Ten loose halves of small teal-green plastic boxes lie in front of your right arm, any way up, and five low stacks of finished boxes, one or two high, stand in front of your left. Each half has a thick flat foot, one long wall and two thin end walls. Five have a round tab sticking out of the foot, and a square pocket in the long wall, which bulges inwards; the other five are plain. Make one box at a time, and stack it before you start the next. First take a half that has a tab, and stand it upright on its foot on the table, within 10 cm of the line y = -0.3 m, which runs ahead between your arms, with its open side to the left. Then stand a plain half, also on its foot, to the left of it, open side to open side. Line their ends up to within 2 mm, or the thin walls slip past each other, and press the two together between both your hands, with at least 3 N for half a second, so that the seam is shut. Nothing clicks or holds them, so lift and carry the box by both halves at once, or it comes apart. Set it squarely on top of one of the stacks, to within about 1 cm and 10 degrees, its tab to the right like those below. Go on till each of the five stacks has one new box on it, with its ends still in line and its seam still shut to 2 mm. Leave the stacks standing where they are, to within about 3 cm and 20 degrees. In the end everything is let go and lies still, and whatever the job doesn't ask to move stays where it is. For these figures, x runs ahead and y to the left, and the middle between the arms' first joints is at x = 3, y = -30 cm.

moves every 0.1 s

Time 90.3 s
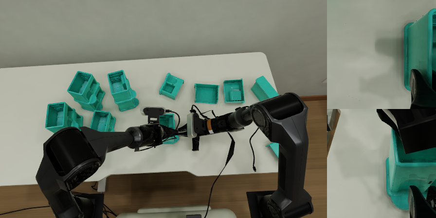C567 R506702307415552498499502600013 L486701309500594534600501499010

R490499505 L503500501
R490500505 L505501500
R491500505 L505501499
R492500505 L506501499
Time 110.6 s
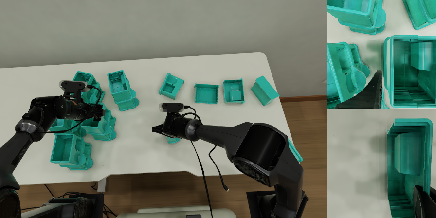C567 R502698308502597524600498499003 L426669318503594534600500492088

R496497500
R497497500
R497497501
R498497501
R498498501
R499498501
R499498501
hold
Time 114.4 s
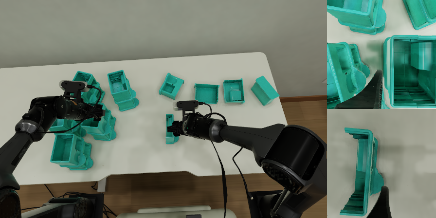C567 R519693310496595531599501512072 L426669318503594534600500492088

R578492524516478505500
R577492524517482506500
R576492524517485507500
R574491523516490508500
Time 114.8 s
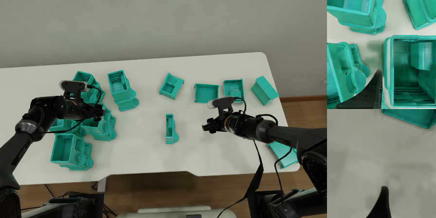C567 R548693317484589542596504528072 L426669318503594534600500492088

R574491522517493509500
R574491523519495509500
R573491524520496508500
R575493524521496508500
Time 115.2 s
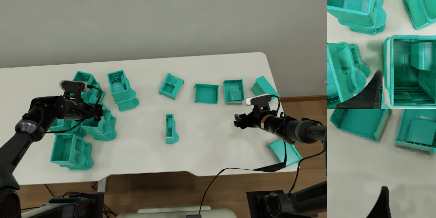C567 R575693323474578557595510530072 L426669318503594534600500492088

R577493524523496508500
R580491526528493507500
R582489527533490505500
R567489521530490501500
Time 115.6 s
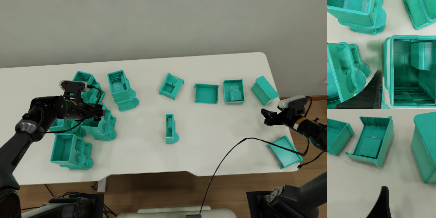C567 R602693330464557574593511536072 L426669318503594534600500492088

R552490514525490499500
R527491509516493498500
R512492506509495498500
R504493505505497498500
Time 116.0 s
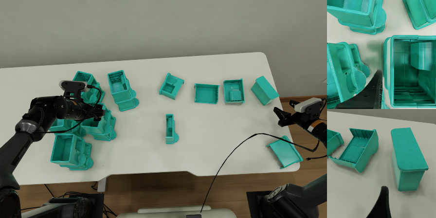C567 R611692332459544580590506542072 L426669318503594534600500492088

R503494505504498497500
R503494505503499497500
R503495505503499497500
R503495505503499498500
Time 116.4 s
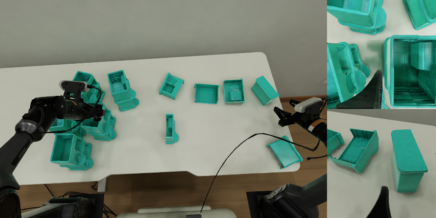C567 R611692333459544580590504544072 L426669318503594534600500492088

R502496504
R501497502
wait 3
R497503507
R494506515
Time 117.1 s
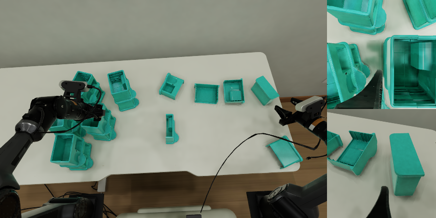C567 R611691334459542581589502545072 L426669318503594534600500492088

R490511525
R487515533
R488517532
R490517529
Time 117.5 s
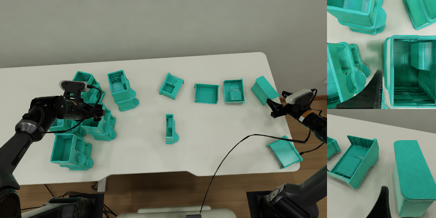C567 R606695344457541580589502546072 L426669318503594534600500492088

R495514520
R498511513
R500508507499502499490
R501507504499501499490
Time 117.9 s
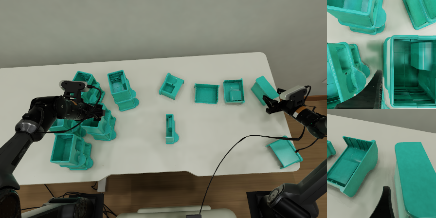C567 R604697348458541581589502546066 L426669318503594534600500492088

R502505503499501499460
R502504502499502500460
R501504501498501500460
R501504501498501500460
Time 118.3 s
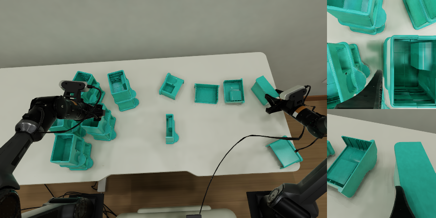C567 R605697348458541581589502546043 L426669318503594534600500492088

R501504501498501500460
R501504500498501500460
R501504499
R501504499
R501503499
R501503499
R501503499
R501503499
R501503499
R501503499
R500502499
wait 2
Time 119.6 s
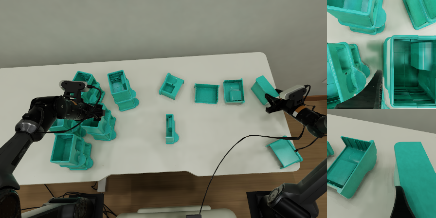C567 R605697349458541581589502546043 L426669318503594534600500492088

R502494497 L506496497505505503460
R503487494 L511492493511511507460
R500473489499503499490 L524485486523521510460
R495459485499504499490 L533480481532530513476
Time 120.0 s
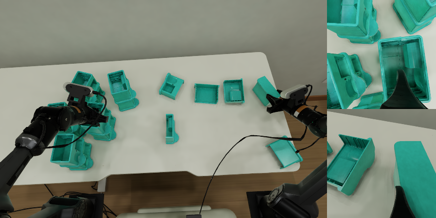C567 R605695347461546580591502542043 L431665315503587549597510476037

R477451480496511499490 L541475479539535511489
R461450478494517499490 L545472478542538509500
R444454473492521499490 L550469476542539505500
R438457470493522500490 L555467472542541502500
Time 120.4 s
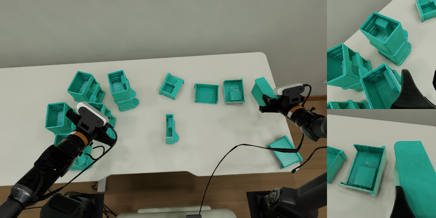C567 R592682338479557579597502524043 L445656307523558578577537449031

R437458467495520505490 L562464467539543499500
R438458466496518509490 L566461463537546498500
R438458467496515517490 L569461459531550496500
R437459467495513522490 L571462453525553496500
